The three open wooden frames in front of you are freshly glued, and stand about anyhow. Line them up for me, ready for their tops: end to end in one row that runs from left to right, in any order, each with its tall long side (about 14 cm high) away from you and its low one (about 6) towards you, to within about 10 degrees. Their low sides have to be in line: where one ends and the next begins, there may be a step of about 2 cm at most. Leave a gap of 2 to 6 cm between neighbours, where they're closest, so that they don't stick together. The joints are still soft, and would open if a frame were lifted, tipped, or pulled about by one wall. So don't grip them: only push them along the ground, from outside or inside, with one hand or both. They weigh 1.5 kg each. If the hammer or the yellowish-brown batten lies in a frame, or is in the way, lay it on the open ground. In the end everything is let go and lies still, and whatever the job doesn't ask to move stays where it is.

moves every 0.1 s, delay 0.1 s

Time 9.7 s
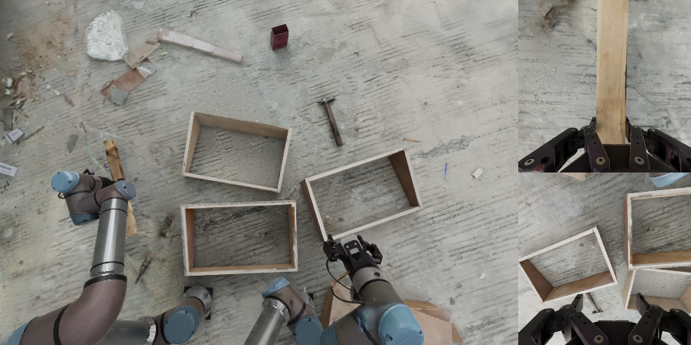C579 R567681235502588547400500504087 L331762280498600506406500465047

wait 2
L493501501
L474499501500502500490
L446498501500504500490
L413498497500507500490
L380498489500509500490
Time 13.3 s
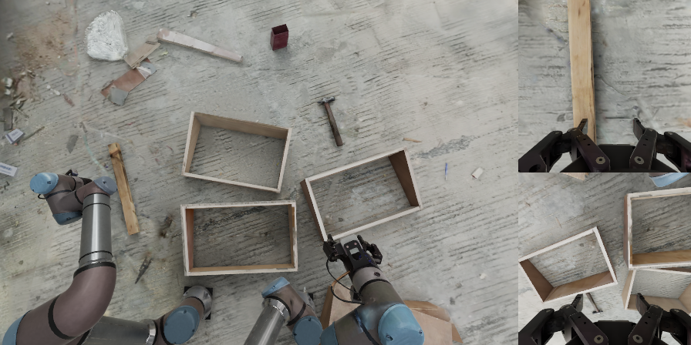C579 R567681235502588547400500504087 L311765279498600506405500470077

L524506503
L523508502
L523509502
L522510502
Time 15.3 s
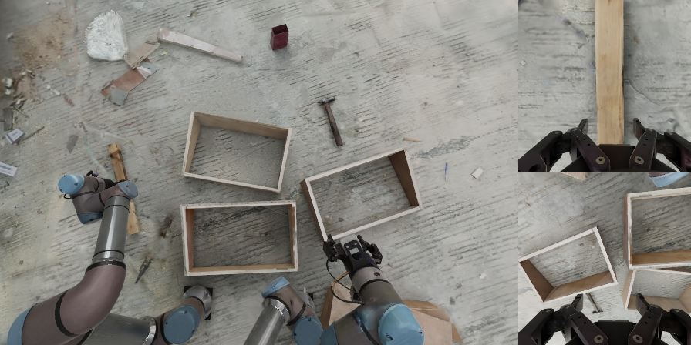C579 R567681235502588547400500504087 L324775281498600507405500468077

L501507499
L501507499
L501507499
L501506500
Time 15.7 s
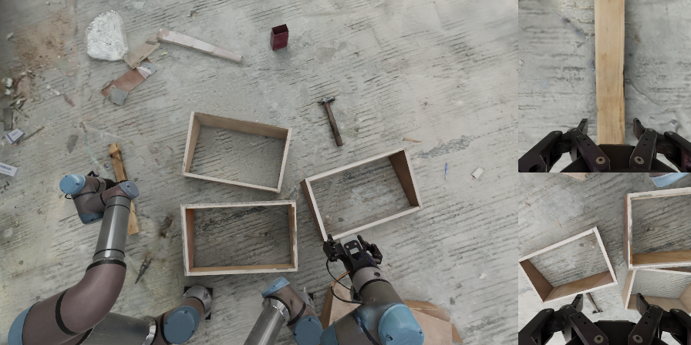C579 R567681235502588547400500504087 L324776281498600507405500468077

L501506500
L501506500
L501506500
L501506500
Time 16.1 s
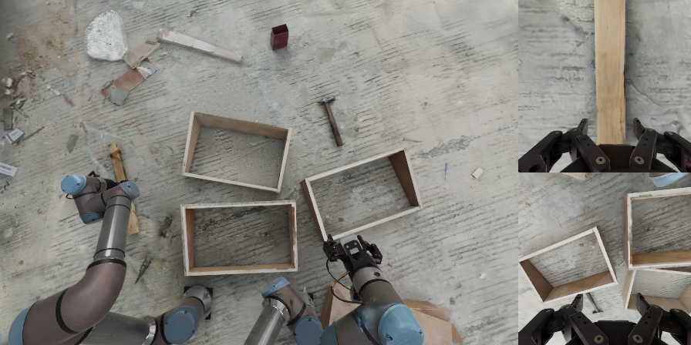C579 R567681235502588547400500504087 L324777281498600507405500468077

L501506500
L501506500
L501506500
L501505500
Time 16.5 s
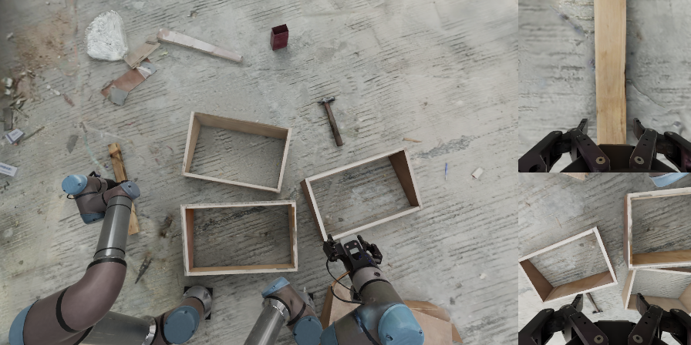C579 R567681235502588547400500504087 L325778281498600507405500468077

L501504499
L501503499
L501502499
L500502500
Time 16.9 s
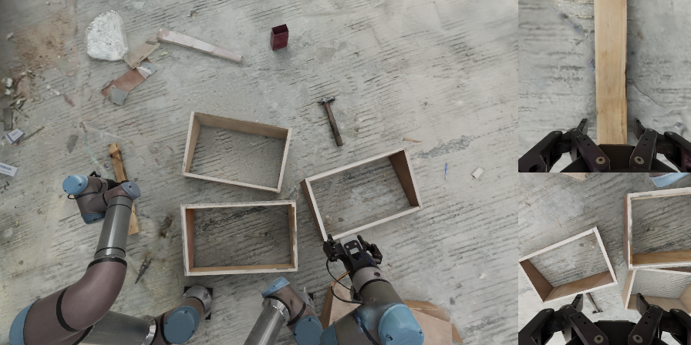C579 R567681235502588547400500504087 L325779281498600507405500468077

hold
hold
hold
hold
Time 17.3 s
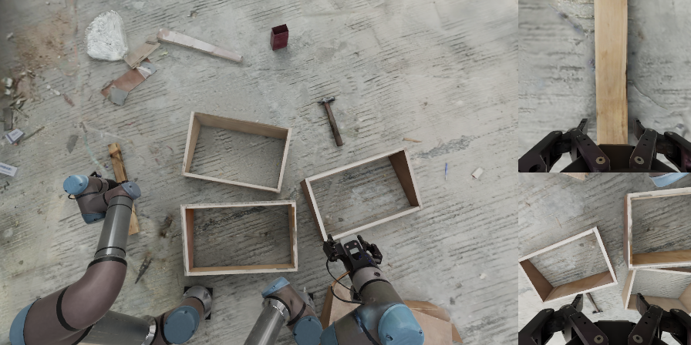C579 R567681235502588547400500504087 L325780280498600507405500468077

hold
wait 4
L500500499500499500460
L500500499500499500460
L500500499500499500460
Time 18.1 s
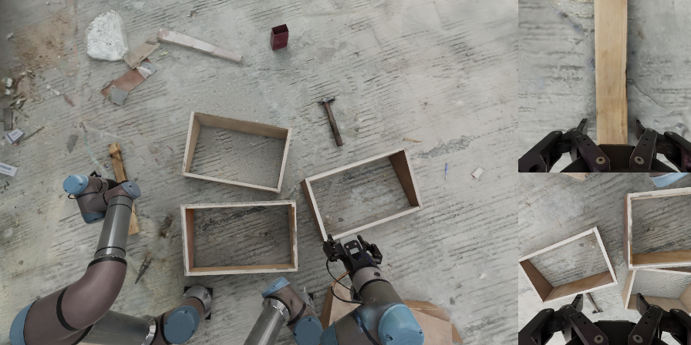C579 R567681235502588547400500504087 L325780281498600507405500468077

hold
L500500499500500500460
L500500500500500500460
L500499500500500500460
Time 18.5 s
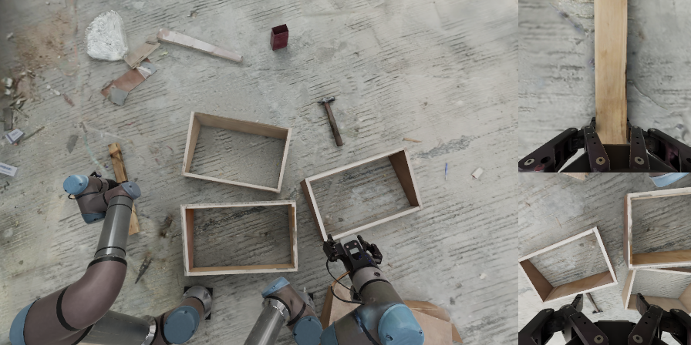C579 R567681235502588547400500504087 L325780280498600507405500467047

L500499500500500500460
L500499500500500500460
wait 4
L500494501
L500488501
L500482501
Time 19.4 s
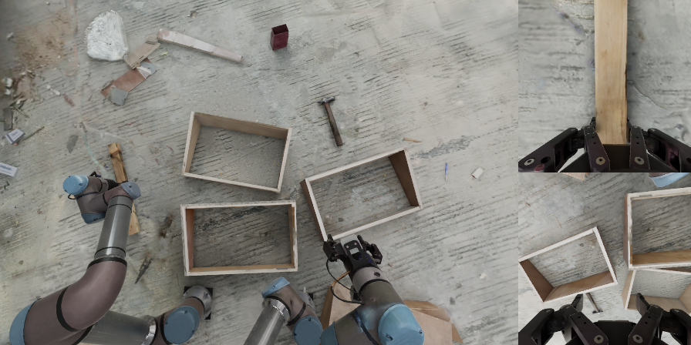C579 R567681235502588547400500504087 L325779280498600507405500467047

L500478501
L500476501
L500476501
L500475501
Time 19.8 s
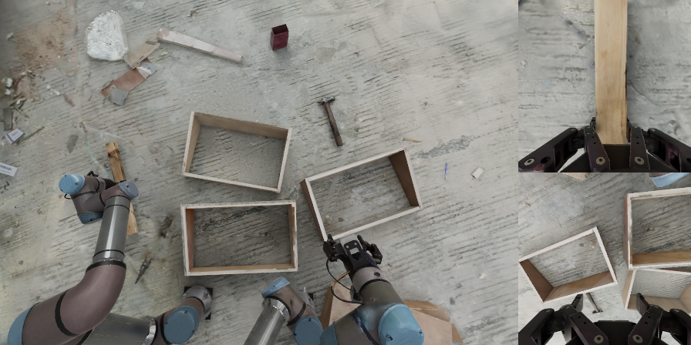C579 R567681235502588547400500504087 L325775280498600507405500467047

L500475501
L500475501
L500475500
L500476500
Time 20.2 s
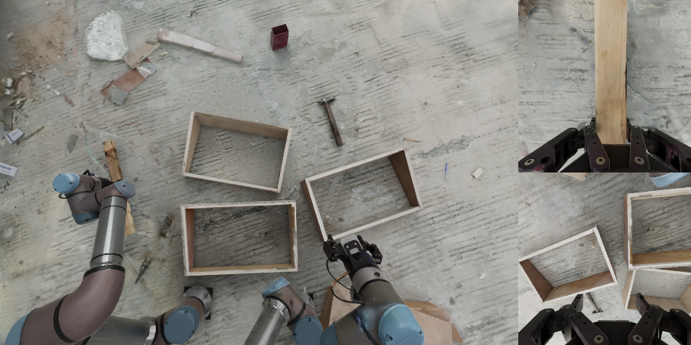C579 R567681235502588547400500504087 L325769280498600507405500467047

L500482500
L500487501
L500493501
L500496501
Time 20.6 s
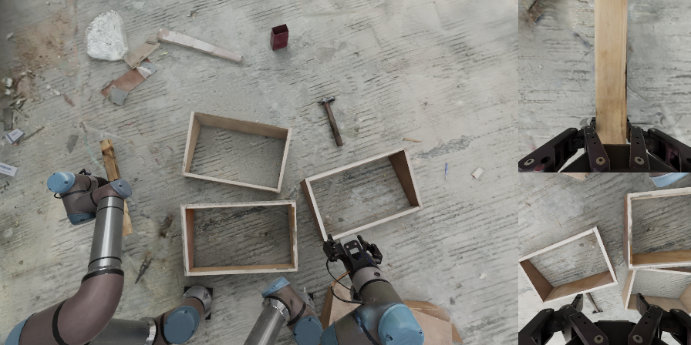C579 R567681235502588547400500504087 L325764280498600507405500467047

L500498501
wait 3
L494500501
L476499500500502500490
L449498498499504500490
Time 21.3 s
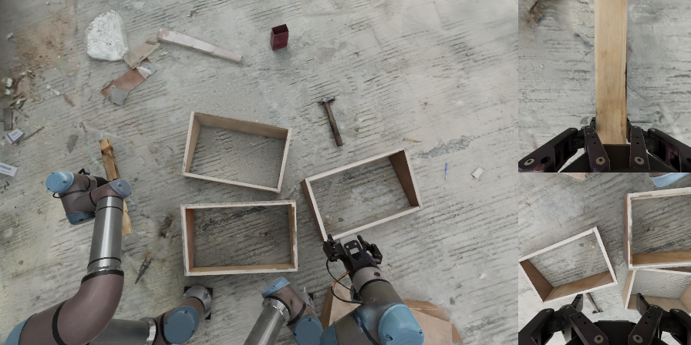C579 R567681235502588547400500504087 L324763281498600507405500467047

L417499492499507499490
L386499484499509499490
L360500470499511499490
L385501472499509500490
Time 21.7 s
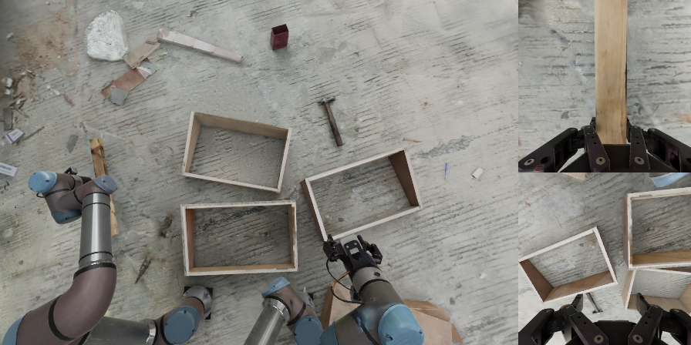C579 R567681235502588547400500504087 L311762280498600507404500471047

L374502458500510500490
L368504443500511500490
L395505451500509500490
L388506437500509500490
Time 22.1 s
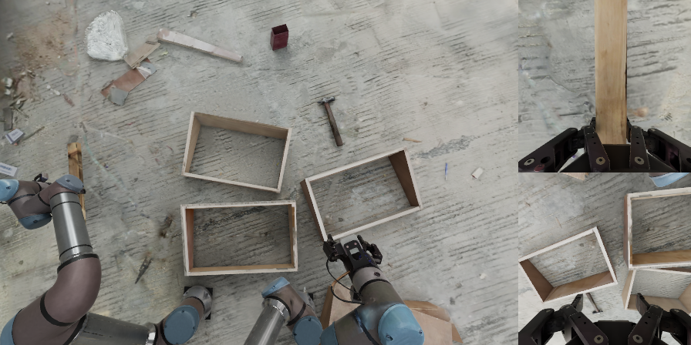C579 R567681235502588547400500504087 L276761271498600507402500480047

L390508427500509499490
L414507439500507499490
L417508433500507499490
L429509437500507500490
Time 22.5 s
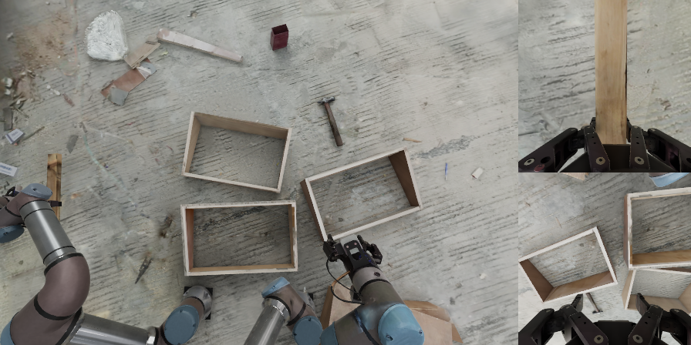C579 R567681235502588547400500504087 L251762256499600507401500487047

L443508446500506500490
L460507460500504500490
L476506475
L488505486
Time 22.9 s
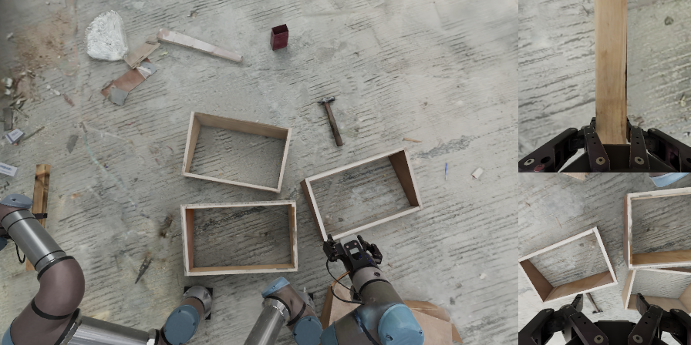C579 R567681235502588547400500504087 L237763243499600507400500492047

L494504493
L497504496
L499503498
L500503499
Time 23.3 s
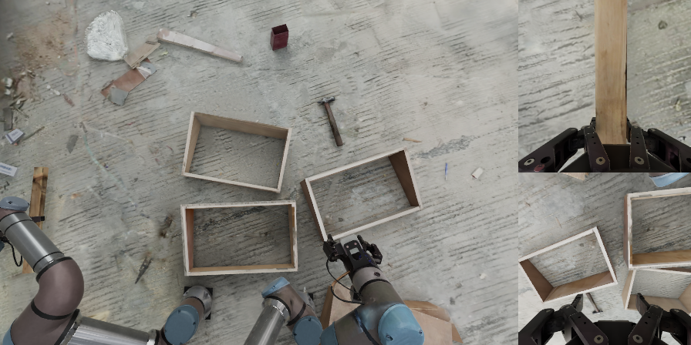C579 R567681235502588547400500504087 L234764241499600507400500493047

hold
hold
hold
hold
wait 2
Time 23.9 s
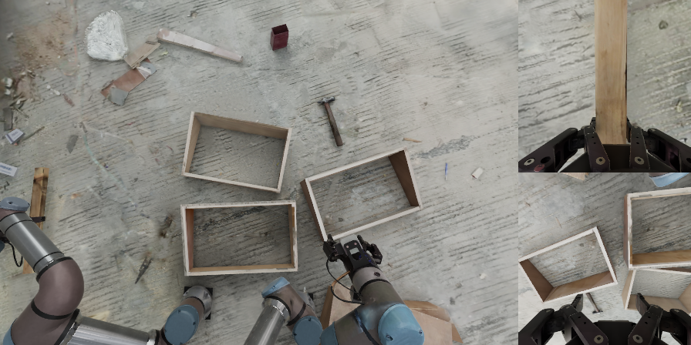C579 R567681235502588547400500504087 L234765240500600507400500493047

L500498501
L500498501
L500498501
L500498500
L500498500
L500504500
L500510500
L500517500
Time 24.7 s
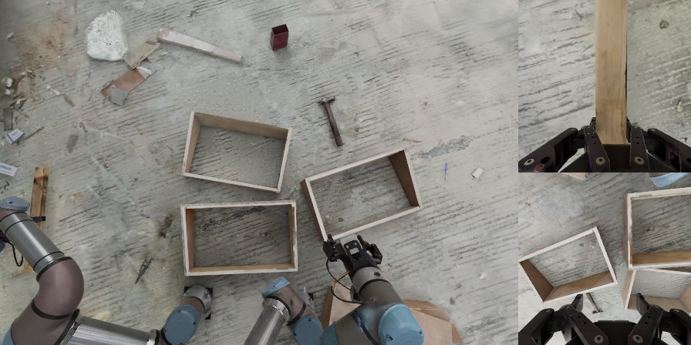C579 R567681235502588547400500504087 L234765241500600507400500493047

L500522500
L500526500
L500529499
L500530499
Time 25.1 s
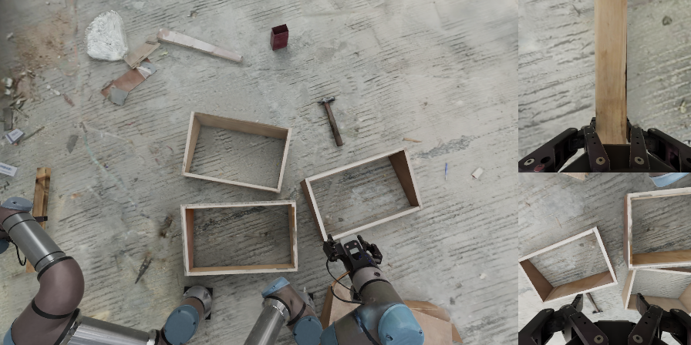C579 R567681235502588547400500504087 L234768241499600507400500493047

L500530499
L501530499
L501530499
L501524499
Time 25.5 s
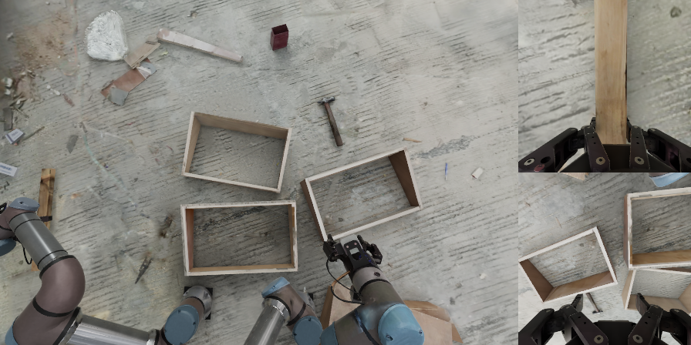C579 R567681235502588547400500504087 L234774241499600507400500493047

L501518499499500499528
L500513499499500499528
L500509499499500499528
L500506499500500500528
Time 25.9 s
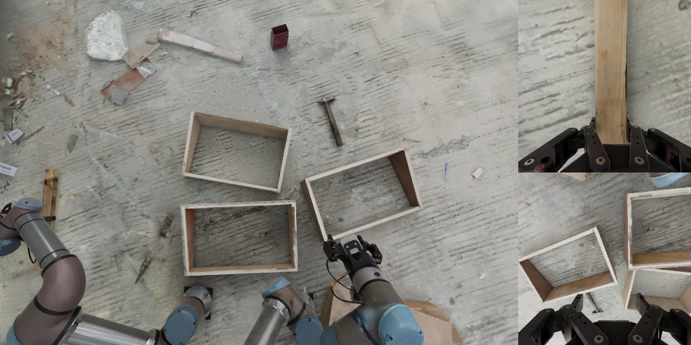C579 R567681235502588547400500504087 L234778241499600507400500493047

L500505499500500500528
L501505499500500500515
L501504499
L501503499
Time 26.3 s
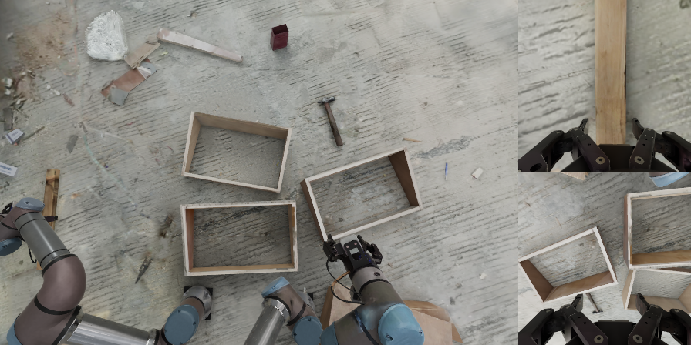C579 R567681235502588547400500504087 L234779241499600507400500493075

hold
hold
hold
hold
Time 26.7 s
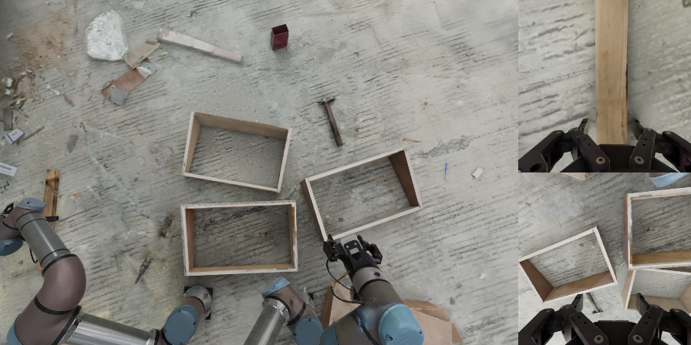C579 R567681235502588547400500504087 L234780241500600507400500493075

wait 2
R500500500500500500492 L499492500500500500493
R500500500500500500492 L499487500500500500493
R500500500500500500492 L499481500500500500493
L499476500
L499474500
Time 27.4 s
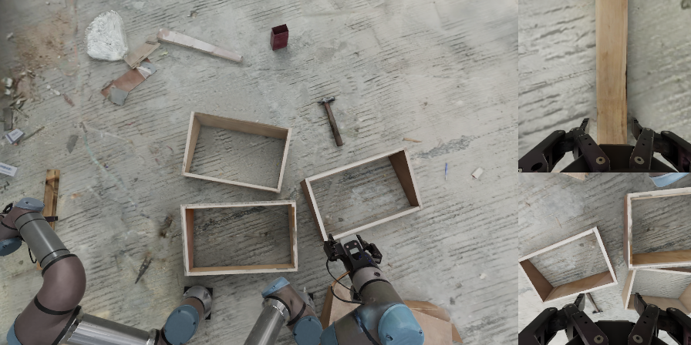C579 R567681235502588547400500504081 L234778241500600507400500493070

L499474500
L499476500
L499478500
L499479500
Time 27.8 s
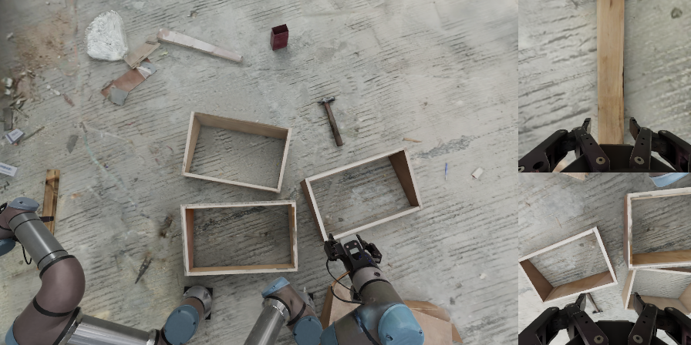C579 R567681235502588547400500504079 L234773241500600507400500493068

L499481500
L499485501
R500500500500500500460 L499486501500500500460
R500500500500500500460 L499487500500500500460
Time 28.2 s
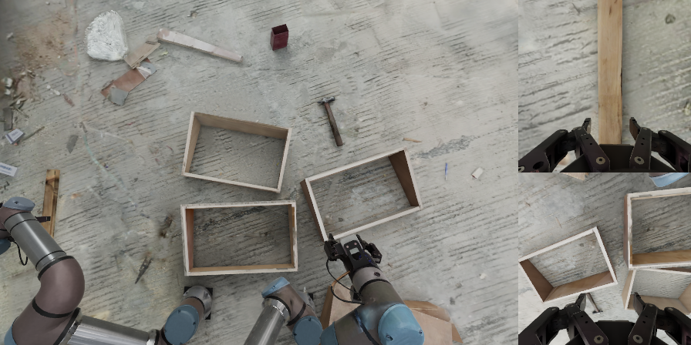C579 R567681235502588547400500504079 L234769241500600507400500493068

R500500500500500500460 L500487500500500500460
L500488500
R500500500500500500460 L500488500500500501460
R500500500500500500460 L499489500500500501460
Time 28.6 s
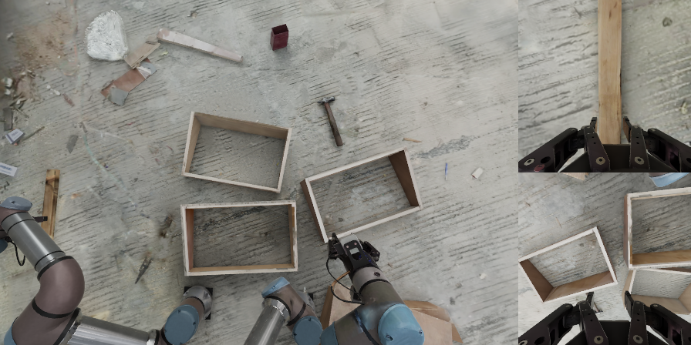C579 R567681235502588547400500504047 L234767241500600506400501493040

R500500500500500500460 L499489501500500501467
R500500500500500500461 L499490501501500500472
R500500500500500500468 L500490501501500500475
R500500500500500500481 L500491501501500500485
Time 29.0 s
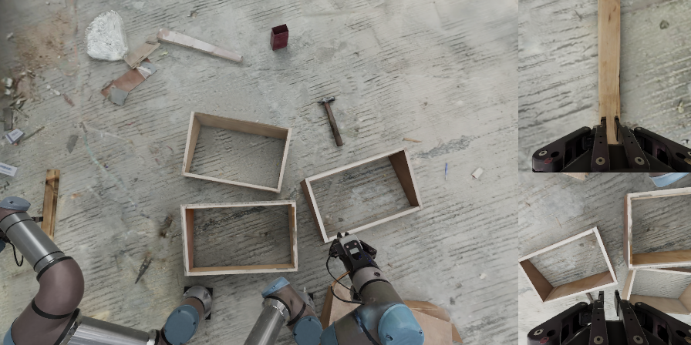C579 R567681235502588547400500504012 L234765241500600506400500493010

R500500500500500500495 L500492501
L500492500
L499492500
L499492501
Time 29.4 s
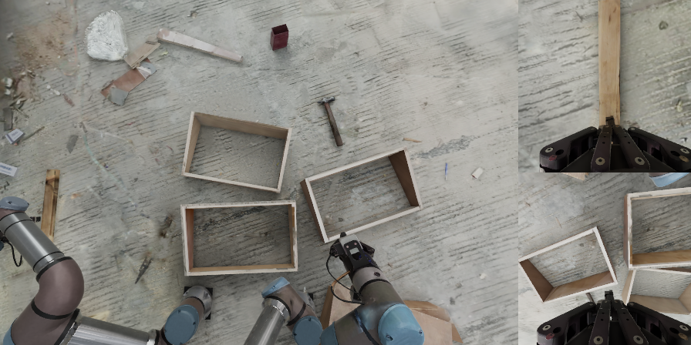C579 R567681235502588547400500504000 L234764241500600507400501493000

L499492501
L500492501
L500493501
L500493500
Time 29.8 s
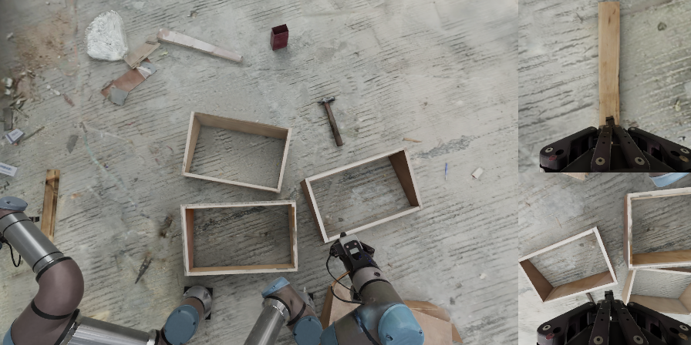C579 R567681235502588547400500504000 L234763241500600507400501493000

L500492501
L500493501
L500494501
L500495501
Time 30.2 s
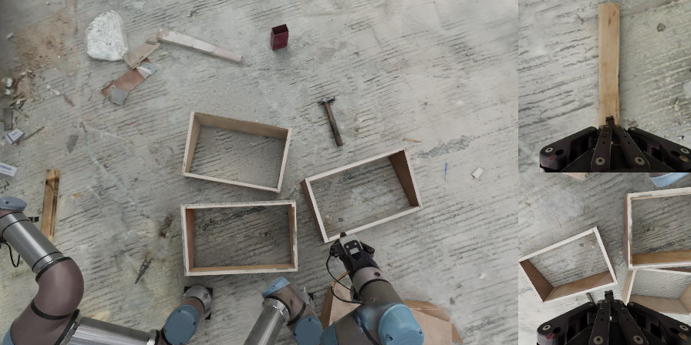C579 R567681235502588547400500504000 L234762241500600507400501493000

L500495501
L500496501
L500497500
hold
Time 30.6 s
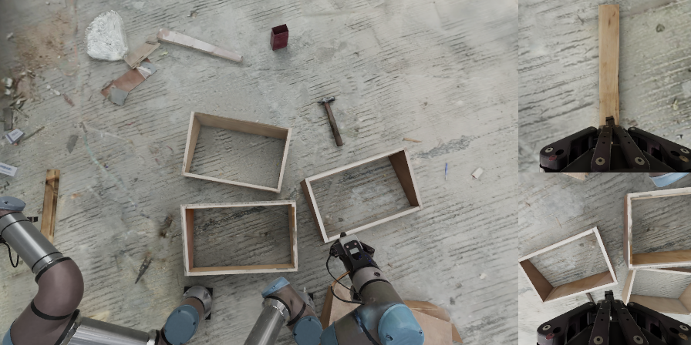C579 R567681235502588547400500504000 L234761241500600507400500493000

hold
hold
hold
hold
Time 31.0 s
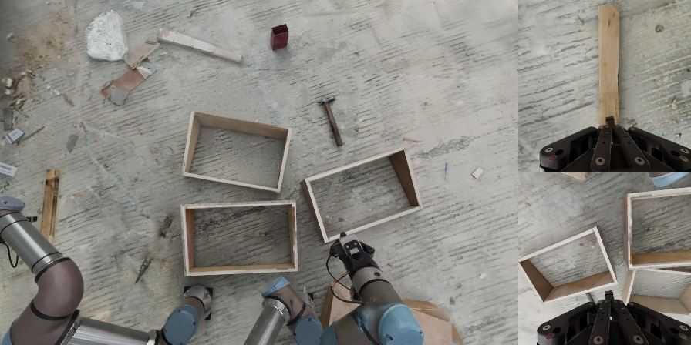C579 R567681235502588547400500504000 L234760241500600507400500493000

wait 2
L504501507499502500500
L519499526499506500500
L542496555499512500500
L574492589499520500500
L566492578499518501500
L594490599499524501500
